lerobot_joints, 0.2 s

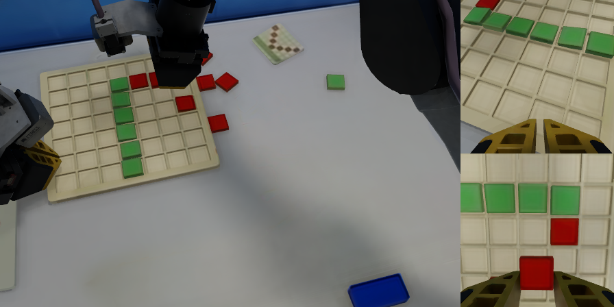R joints 29 139 122 -63 -15 -59, 424 57 41, 1 31 -95, 100 -1 1, 22. L joints 20 113 59 -37 52 93, 340 218 19, 27 -73 -62, -95 -32 -3, 4. Camera -40 95 546, 53 -15 -84, -27 -96 0
{"right_j1.pos": 29.0, "right_j2.pos": 139.1, "right_j3.pos": 121.5, "right_j4.pos": -63.1, "right_j5.pos": -15.3, "right_j6.pos": -59.2, "right_grip.pos": 24, "left_j1.pos": 20.3, "left_j2.pos": 112.6, "left_j3.pos": 59.1, "left_j4.pos": -37.1, "left_j5.pos": 51.8, "left_j6.pos": 92.9, "left_grip.pos": 4}

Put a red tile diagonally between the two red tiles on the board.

{"right_j1.pos": 28.9, "right_j2.pos": 139.5, "right_j3.pos": 120.7, "right_j4.pos": -62.8, "right_j5.pos": -15.1, "right_j6.pos": -58.2, "right_grip.pos": 0, "left_j1.pos": 20.4, "left_j2.pos": 113.0, "left_j3.pos": 58.3, "left_j4.pos": -37.9, "left_j5.pos": 48.4, "left_j6.pos": 92.5, "left_grip.pos": 4}
